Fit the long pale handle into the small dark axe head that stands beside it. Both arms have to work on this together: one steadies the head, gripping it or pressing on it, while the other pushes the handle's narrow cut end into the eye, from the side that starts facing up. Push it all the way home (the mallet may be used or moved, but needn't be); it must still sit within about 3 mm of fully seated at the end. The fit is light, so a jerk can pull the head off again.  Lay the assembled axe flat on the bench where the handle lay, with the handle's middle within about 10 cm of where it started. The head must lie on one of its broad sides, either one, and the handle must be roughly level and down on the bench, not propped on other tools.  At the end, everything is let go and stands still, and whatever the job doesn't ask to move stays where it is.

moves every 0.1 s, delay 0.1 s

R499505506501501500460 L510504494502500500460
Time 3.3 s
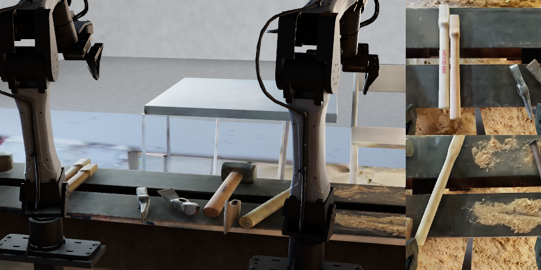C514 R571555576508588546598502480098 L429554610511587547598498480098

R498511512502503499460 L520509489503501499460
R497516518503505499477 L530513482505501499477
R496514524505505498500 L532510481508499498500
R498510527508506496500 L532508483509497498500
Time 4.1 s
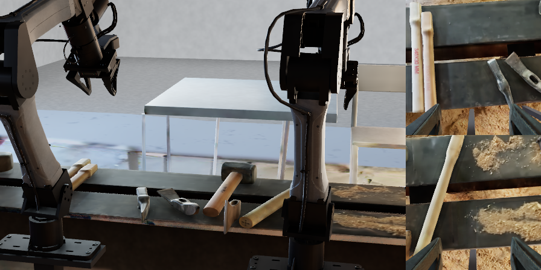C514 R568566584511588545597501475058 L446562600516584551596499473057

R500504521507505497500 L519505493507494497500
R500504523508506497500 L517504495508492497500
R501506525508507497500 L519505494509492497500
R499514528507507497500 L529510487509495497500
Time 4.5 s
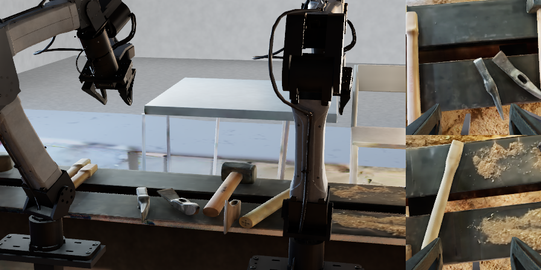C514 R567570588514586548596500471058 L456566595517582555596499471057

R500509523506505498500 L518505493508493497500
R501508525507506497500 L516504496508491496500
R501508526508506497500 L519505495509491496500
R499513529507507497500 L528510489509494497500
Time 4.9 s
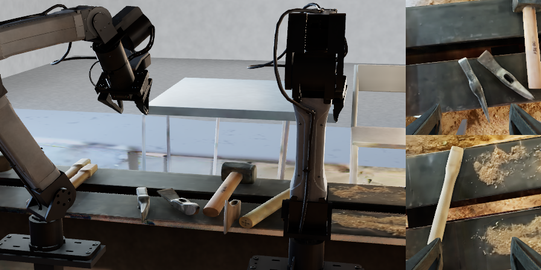C514 R566574594518585550594500467058 L465570590519579558595499470057

R500510523506506498500 L519507494507493497500
R501509524507506498500 L518507497508492497500
R500509525508506497500 L521507495509492497500
R498512528507506497500 L529511489510494497500
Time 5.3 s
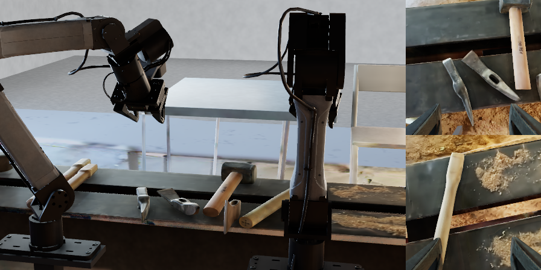C514 R565580599521583551593499462058 L474574585521576562595500469057

R499509523506505498500 L520509494507494497500
R500510523506506498500 L518509496508493497500
R501510523507506497500 L521508495509493496500
R498515526507506497500 L529512489509495497500
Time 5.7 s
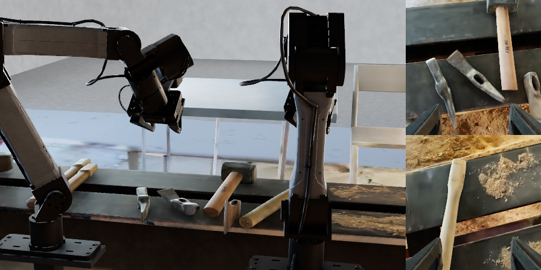C514 R564584604525582552591499459058 L483578580522572566595500469057

R499512521506505498500 L520510493507495498500
R500511521506505498500 L518510495508494497500
R500511522507505498500 L521511493508495496500
R498516524507505498500 L527517490509496497500
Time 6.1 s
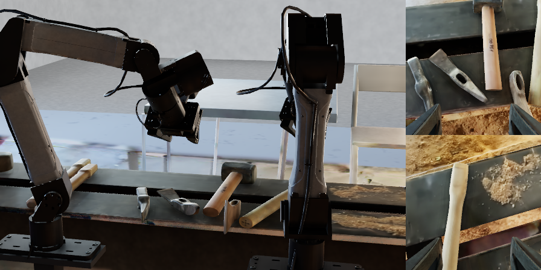C514 R563590609527580553589499455058 L492582575523569569595500469057

R498513519505504498500 L519514493507497498500
R499513519506504498500 L518513495507496498500
R500513520507504498500 L520514494508496497500
R499517521506504498500 L524517491508496498500
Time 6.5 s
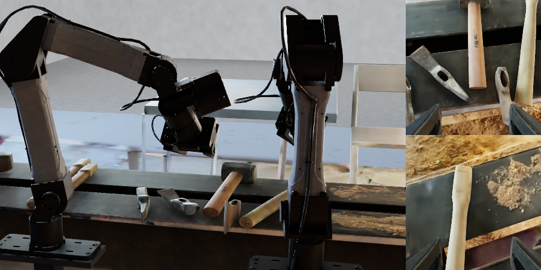C514 R562596613530579554588499453058 L500588571523566571595501468057

R498514518505504498500 L520513492507497498500
R498510517505503498500 L518506495506497496500
R499506515506503498500 L517500498506497495500
R500507514505503498500 L517500498506497495500
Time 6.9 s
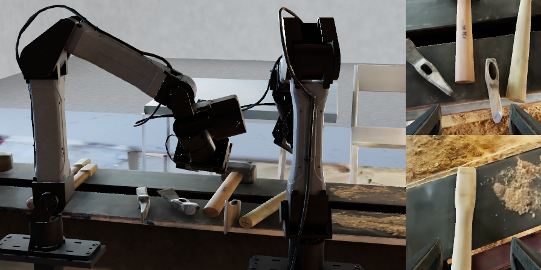C514 R561601617531578554587499451058 L507596567523564573595503468057

R500509512504503498500 L515502497506497497500
R499508511504502498500 L511501498506498498500
R499506509504502498500 L509499500506498498500
R499504509503502499500 L507498501506498498500
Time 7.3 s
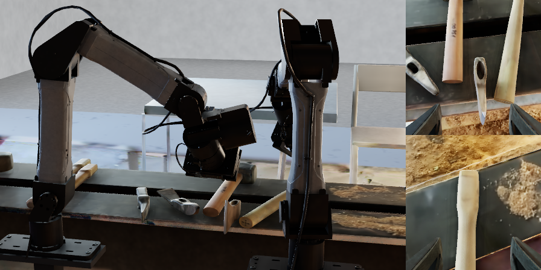C514 R561604619533577555586499450058 L511599565524563574595501469057

R499504509503502499500 L507498501505498498500
R499504509503502499500 L508498500505498499500
R499503509503502498500 L508498500505498499500
R499501508503501498500 L505497502505498499500
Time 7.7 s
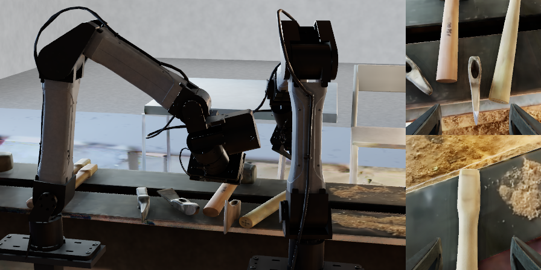C514 R561606620533577555586499449058 L513600564524562575595501469057

R500500507503501499500 L502496503505498499500
R500499507503501499500 L500495504505498500500
R500499506503501499500 L499495504505498500500
R500499506503501499500 L499495504505498500500
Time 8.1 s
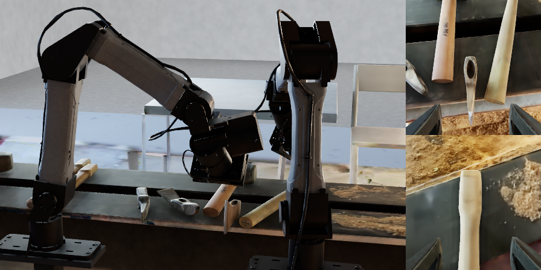C514 R561606620533577555586499449058 L514600564525561575595500469057

R500499505503501499500 L499495504504498500500
R500500504 L499496503504499501500
R500500503 L499497502
R500501501
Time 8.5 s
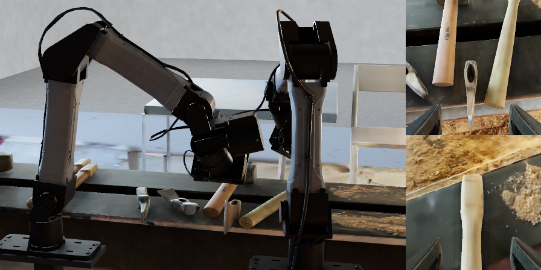C514 R561606622534575557586500448058 L515599565524558577595500470057

hold
hold
hold
hold
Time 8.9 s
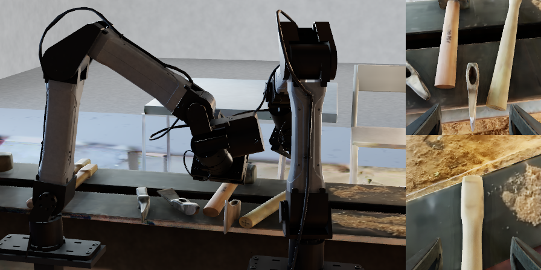C514 R561606622535575557585500448058 L514599565524557578595501470057

hold
R500508501502500498494 L501511503502500499480
R500517503504500497494 L501520507505500498480
R501526505506500496500 L501534512509500497490
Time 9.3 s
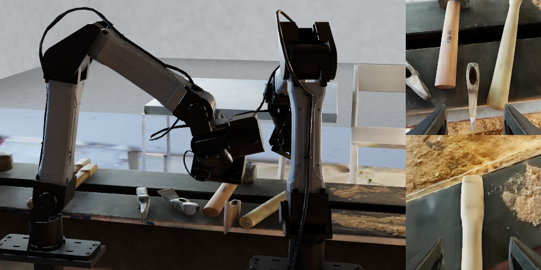C514 R561607622535574557585500448054 L515600565524557579596501471043

R502529509508500495500 L500542515512500497500
R503522512510500494500 L503537515511501495500
R502515515510500495500 L507528517509501493500
R502508516510499496500 L509519517507500492500
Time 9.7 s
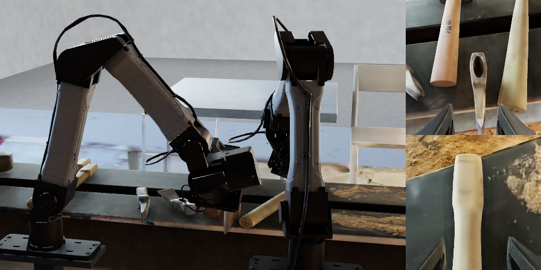C514 R561620620538572558585498447052 L513613568524549584595506470038

R503504515509499497500 L510515516506500493500
R503504511507499497500 L508513514505500495500
R503504509505499498500 L505511513504500497500
R503504507503499498500 L503509512502500497500
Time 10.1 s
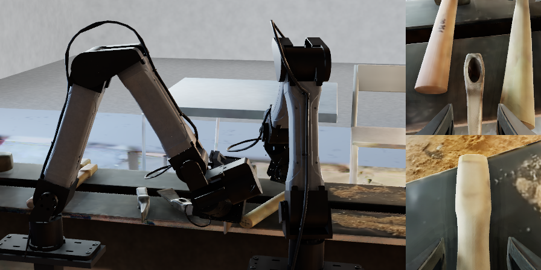C514 R561624623539567563585500447052 L516619572526543586595503470038

R502504506 L501508511
R503504504 L500508510
R503505503 L500509509
R503505503 L499510509
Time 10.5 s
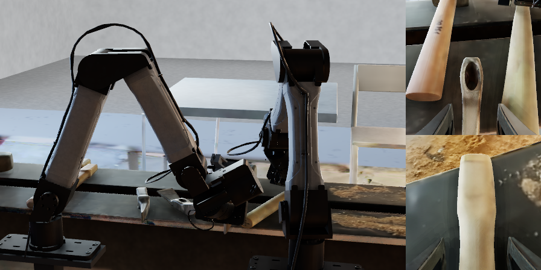C514 R561626624540566564585500448052 L517620574527541587595500470038

R503505503 L498510508
R503503502 L497509506
R503501502 L497508504
R503500501 L496508503
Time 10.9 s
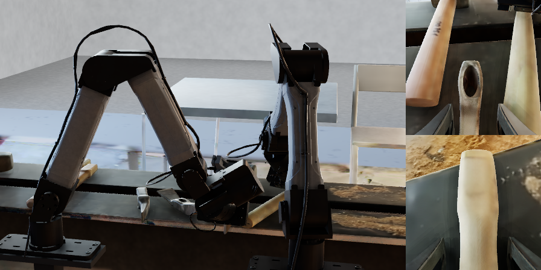C514 R561627625540565565585500448052 L518621576527540588596500471037

R503500501 L495508503
R503501500 L495508503
R503501500 L496508502499501503500
R503501500 L499506500
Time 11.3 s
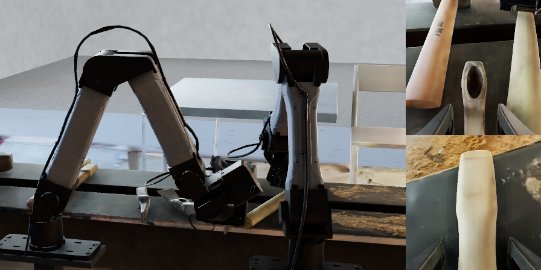C514 R561627625540565565585500448052 L517622577527540588596500471037

R502500500 L501503499
hold
hold
hold
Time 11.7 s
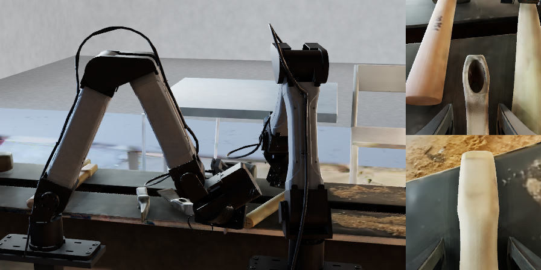C514 R561627625540565565586499449052 L517624577527542587595502470037

hold
hold
hold
R500500500500500500460 L500499500500500499462
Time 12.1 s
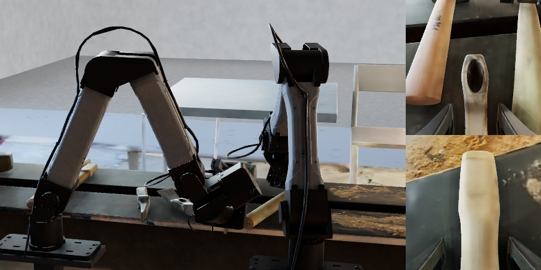C514 R561627625540565565586499449052 L517624577527542587595502469037

R500500500500500500460 L500499500500500499462
R500500500500500500467 L500499500500500499484
R500500500500500501473 L499499500500500500484
R500500500500500501473 L499499500500500500484
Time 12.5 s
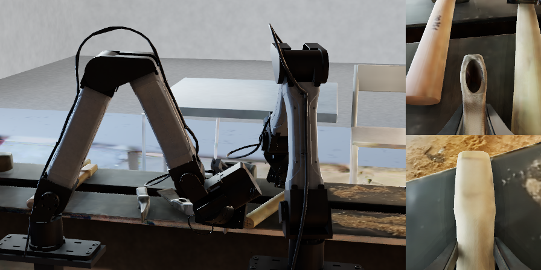C514 R561627625540565565586499449028 L517624577527542587595502469017

R500500500500500500473
R500493500 L499491501
R500485500 L498483501
R500472500 L496469503502502501490
R500459500 L496455504505503501490
R500446503 L495443513512507501490
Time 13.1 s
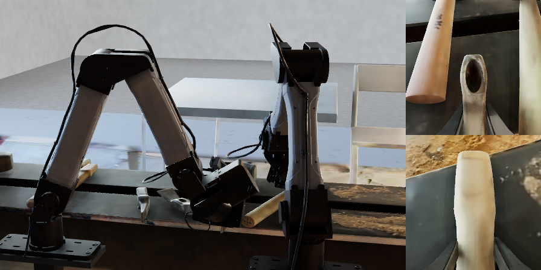C514 R561627623540568562586497449028 L514622576528545585594506466017

R500434508505500500490 L497436522518511500490
R499434509506500501490 L495442532521513500490
R499440506504500501490 L498447538522513499490
R499452503 L507450532519512495490
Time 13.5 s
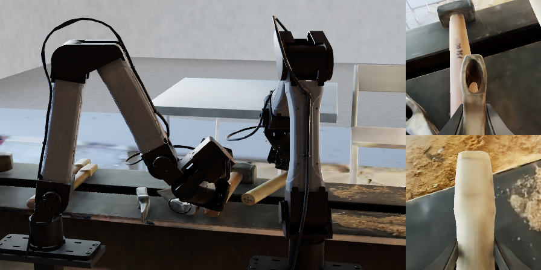C514 R561614624540566563586498449028 L508614583533539586589519458017

R495458498503498500490 L511446531519514492490
R490459495503497500490 L512441532519516490490
R489459495504496501490 L512442529518515488490
R486463494505495501490 L511440532519515488490
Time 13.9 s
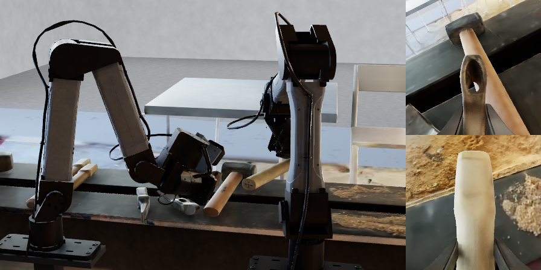C514 R561607623540568562586496449028 L503611593539533586581533451017

R480466493506493501490 L514439532521518488490
R479471494505493501490 L514439529520517487490
R478478490504492501490 L516438531522518488490
R479483489503492501490 L520439532523520489490
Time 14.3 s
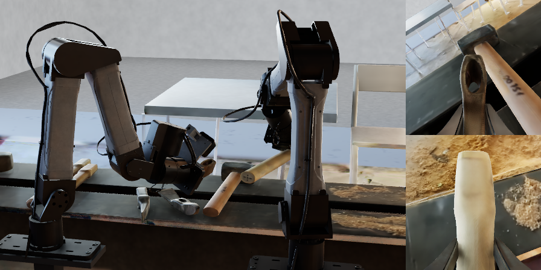C514 R557601620537567565588498453028 L500608605547528584573541445017

R481486489503493501490 L521441529522519488490
R480484490504492501490 L525443533524519489490
R479482490505492501490 L532440535526521489490
R483482493505493501490 L532438526524518487490
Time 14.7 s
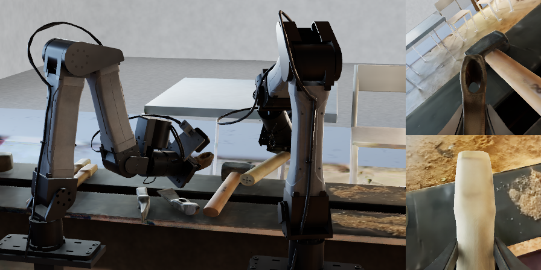C514 R553602616533568566591497458028 L498607615556525579564548439017

R485481496506494501490 L529436520523516486490
R490482500506496501490 L531437521525517487490
R492483501505497501490 L535440531527519489490
R493482503506498501490 L532442533527517489490
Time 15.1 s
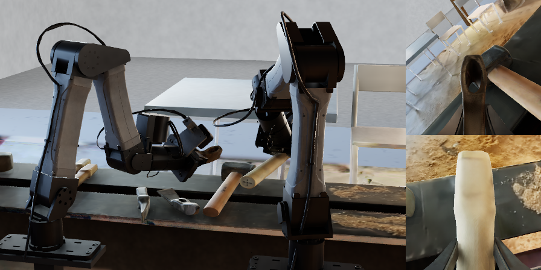C514 R550602613531568567592496461028 L503605623566521572555553435017

R493481504506498501490 L533442533529517490490
R494481504506498502490 L537442529530519491490
R494481504506498502490 L537443525529519491490
R495483504505498501490 L536444526530519492490
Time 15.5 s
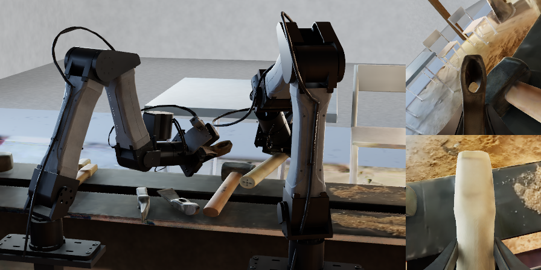C514 R550601613530568567592497462028 L510605635574515565545561435017

R496487504504499501490 L536447527530519493490
R497493504 L533451524528517493490
R499495504 L533455525527518495490
R500495503 L533458525527518496490
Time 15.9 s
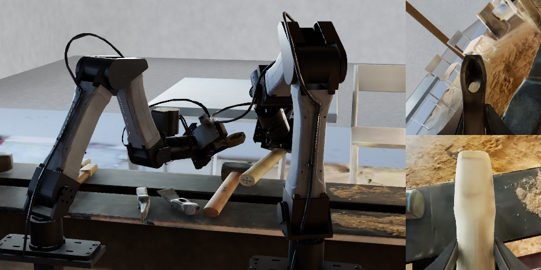C514 R549598613528566570593499463028 L518602645583506556536571439017

R500495503 L531459522526517496490
R500496503 L531460523526517497490
R500497502 L532462522527518498490
R501498501 L530462518525516497490
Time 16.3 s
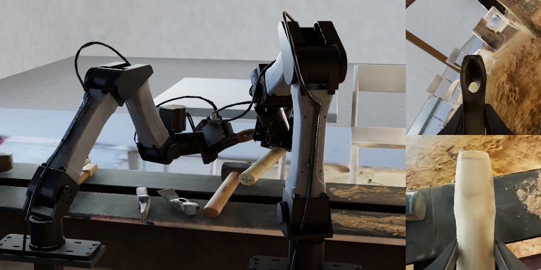C514 R548598613528565570593499463028 L525602654590503544525579445017

L534465512526517498490
L539468505527519499490
L544468495529521500490
L545470485530522501490
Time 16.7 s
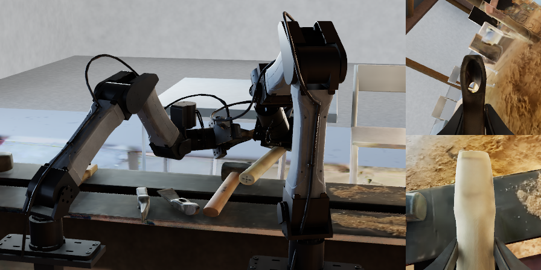C514 R548597614528565570593499463028 L534602661595501531514588455017

L540471473529523502490
L541471465530524501490
L530470470524519499490
L525471473524517498490
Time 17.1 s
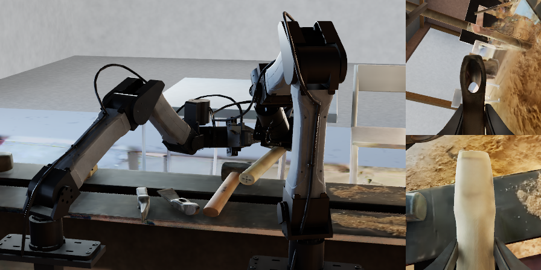C514 R548597614528565570593499463028 L545603657599504514500595469017

L521472478522515498490
L521471480522515497490
L516469485519512496490
L515470486517510495490
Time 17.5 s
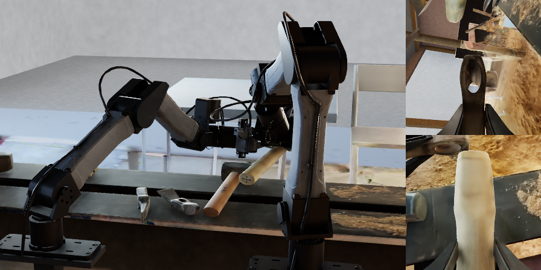C514 R548597614528565570593499463028 L550603652600508502492598481017

L514471486514509494490
L516470485513509494490
L517468484513509493490
L517467484513509493490
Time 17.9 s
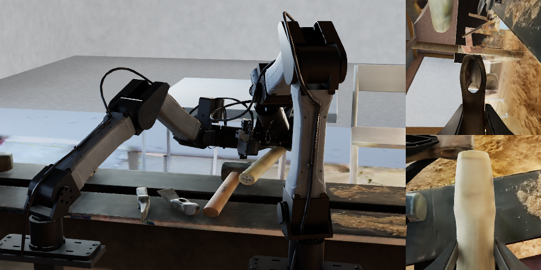C514 R548597614528565570593499463028 L551605650599511499489598486017

L516466485513508493490
L515466486512508492490
L512467489511507492490
L510466491511506492490
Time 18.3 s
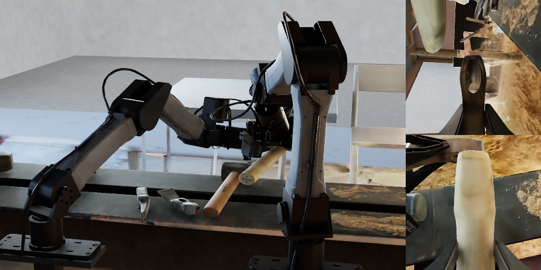C514 R548597614528565570593499463028 L554605648599512496487599489017

L508465492510506492490
L508465493510506491490
L508464493510506491490
L508463493510506491490
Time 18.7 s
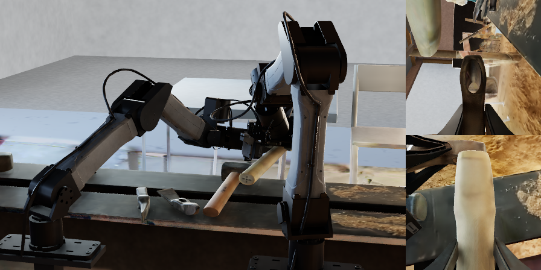C514 R548597614528565570593499463028 L554605647599513496487599490017

L507466493509505491490
L506474494508504493490
L503483496505502495490
L501490499503501498490
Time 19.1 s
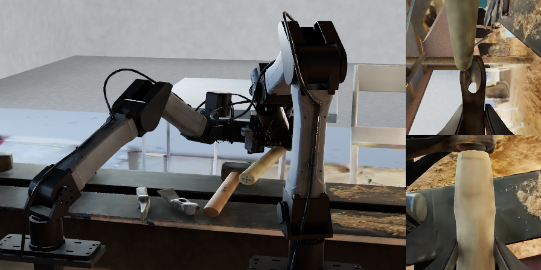C514 R548597614528565570593499463028 L556599646599507491493600497017

L499494502
L499496504
L499498503
L500499502
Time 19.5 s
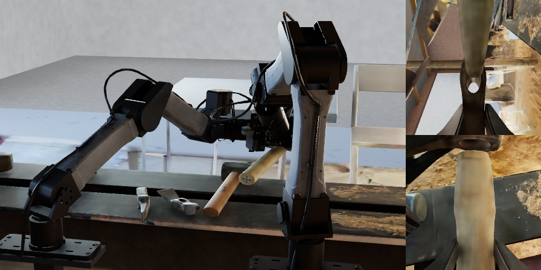C514 R548597614528565570593499463028 L557597645599506490494600499017

hold
L500500502
hold
hold
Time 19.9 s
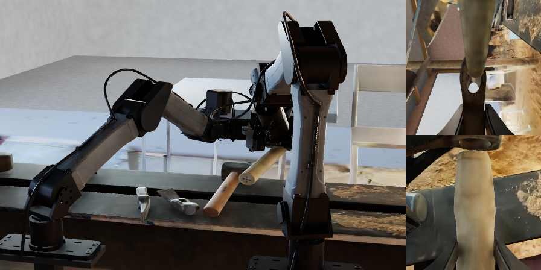C514 R548597614528565570593499463028 L557597645599506490494600499017

hold
L500499501
L500498501
L500498501
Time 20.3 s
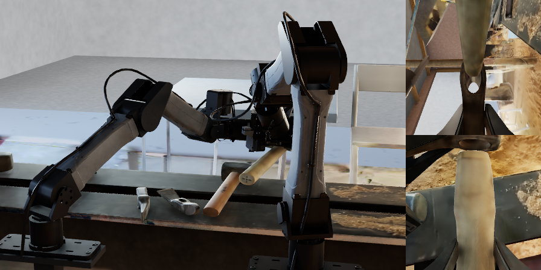C514 R548597614528565570593499463028 L557597645599506491493600499017

L500498500
L500498500
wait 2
R502499501499499499490
R503498503498498499490
R505497504497498498490
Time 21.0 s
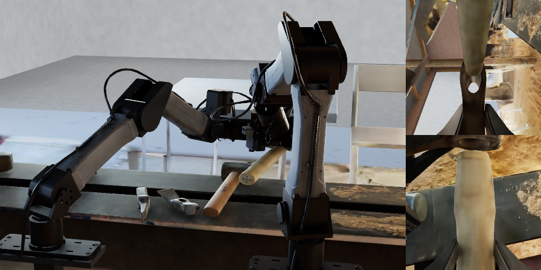C514 R548597614528565571593500464028 L557597645599506491493600499017

R506498503495498498490
R505504501494498498490
R503510499493498498490
R502515498493498499490
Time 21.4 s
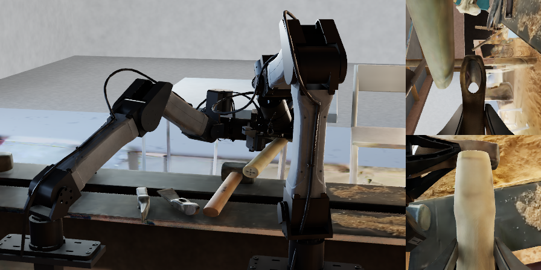C514 R550592616527563572594500465028 L557597645599506491493600499017

R502516498493499499490
R502516499494499499490
R502515500494500499490
R501515500494499499490
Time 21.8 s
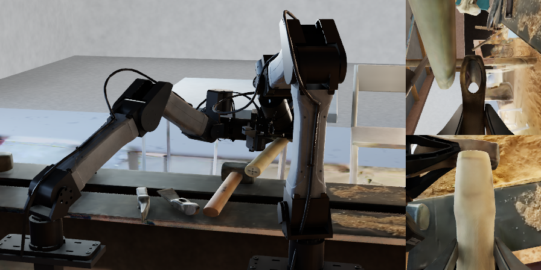C514 R550593617527564572594499465028 L557597645599506491493600499017

R501514500495500499490
R501514499495500499490
R501513498495500499490
R501513498495500499490
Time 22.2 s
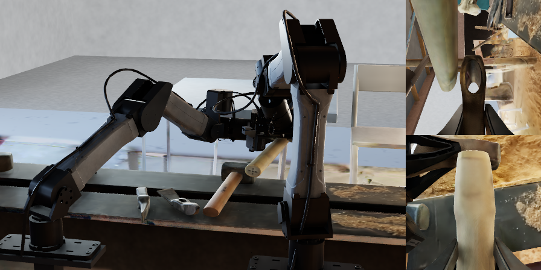C514 R550593617527564572594499466028 L557597645599506491493600499017

R501512498495500499490
R502509498496500499490
R502508496496500499490
R502508495497500499490
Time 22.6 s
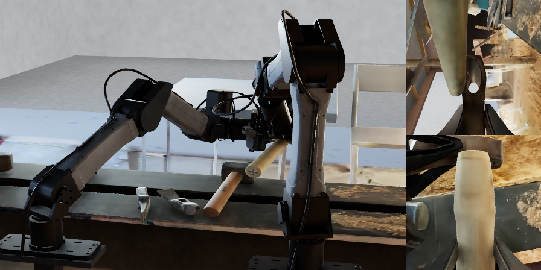C514 R550594618527565571594498466028 L557597646599507491493600498017

R502507495497501500490
R502507495497501500490
R502507496
R502507496
R501506496
R501506496
R501506496
R501506496
R501505496
R501505496
R501505497
R501504497
